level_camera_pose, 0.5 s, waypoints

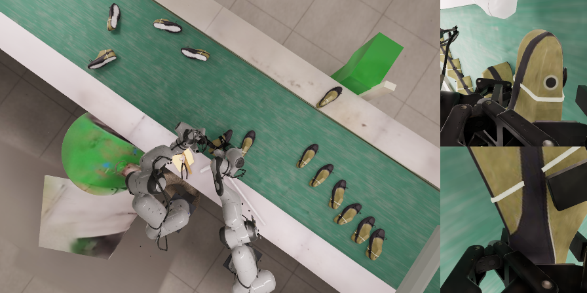R 0 1432 137, -32 81 49, -44 -58 68, 73. L -46 1426 89, 73 57 -37, -42 81 42, 89. Camera 1511, -1 100 6, 100 1 0
R500858284468581549456442568073 L489856272573557463458581542089

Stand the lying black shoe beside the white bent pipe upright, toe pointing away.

R500858284468581549456442568032 L489856272573557463458581542044
